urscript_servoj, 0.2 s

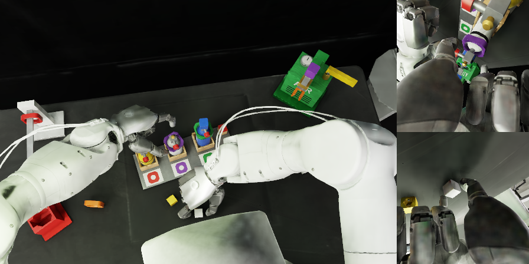R joints 108 -8 -60 86 -95 -30 28, 288 3 18, -25 3 -97, -12 -99 1, 39, tips -55 -70 201, -51 -118 200, -27 -76 100, -7 -79 93, 14 -82 84. L joints 112 -32 -50 82 -55 -13 18, 480 56 117, -19 -47 -86, 93 -35 -1, 66, tips -54 58 198, -53 136 199, -26 77 98, -6 78 94, 16 80 88. Camera 170 25 1028, 32 -6 -94, -18 -98 0
servoj([1.8891, -0.1452, -1.0542, 1.5023, -1.6633, -0.5307, 0.4896]) # right
rq_move(149) # right
set_thumb([-0.055, -0.070, 0.201]) # right
set_index([-0.051, -0.118, 0.200]) # right
set_middle([-0.027, -0.076, 0.100]) # right
set_ring([-0.007, -0.079, 0.093]) # right
set_little([0.014, -0.082, 0.084]) # right
servoj([1.9555, -0.5548, -0.8810, 1.4377, -0.9660, -0.2305, 0.3093]) # left
rq_move(81) # left
set_thumb([-0.054, 0.058, 0.198]) # left
set_index([-0.053, 0.136, 0.199]) # left
set_middle([-0.026, 0.077, 0.098]) # left
set_ring([-0.006, 0.078, 0.094]) # left
set_little([0.016, 0.080, 0.088]) # left

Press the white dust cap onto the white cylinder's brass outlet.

servoj([1.8766, -0.1424, -1.0572, 1.4946, -1.6696, -0.5363, 0.4821]) # right
rq_move(153) # right
set_thumb([-0.055, -0.071, 0.201]) # right
set_little([0.014, -0.082, 0.085]) # right
rq_move(75) # left
set_index([-0.053, 0.135, 0.199]) # left
set_middle([-0.026, 0.077, 0.099]) # left
